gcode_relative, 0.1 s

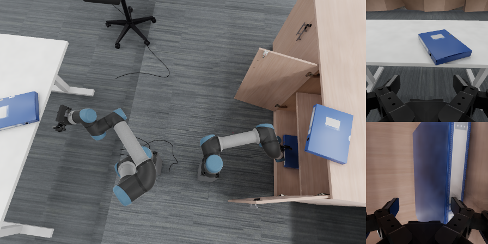R 309 -990 145, 0 -94 -34, 0 34 -94, 85. L 87 732 967, -4 88 -47, 100 4 0, 85. Camera -249 -66 2183, 33 4 -94, 13 -99 0

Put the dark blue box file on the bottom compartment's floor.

T1 G91 G1 X0.0 Y7.5 Z2.0 A0.0 B0.0 C0.0 S84.8
T2 G91 G1 X4.4 Y7.1 Z1.3 A0.0 B0.0 C0.0 S85.0
